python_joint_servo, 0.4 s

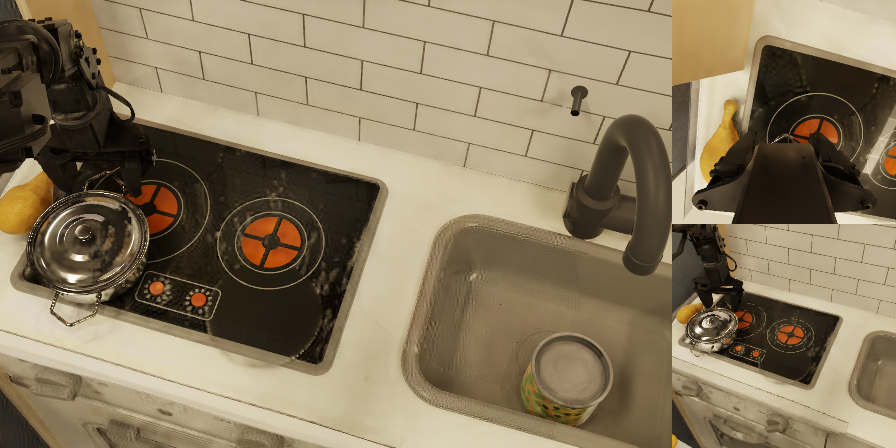R joints 29 36 1 0 48 10, 337 184 37, 2 0 -100, 32 -95 0, 52. Camera 18 -160 653, 48 20 -85, 38 -93 0
arm.servo_j([0.503, 0.632, 0.025, -0.006, 0.841, 0.175])
arm.gripper.move(0.052)

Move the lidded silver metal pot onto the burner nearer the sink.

arm.servo_j([0.503, 0.638, 0.025, -0.006, 0.839, 0.170])
arm.gripper.move(0.000)
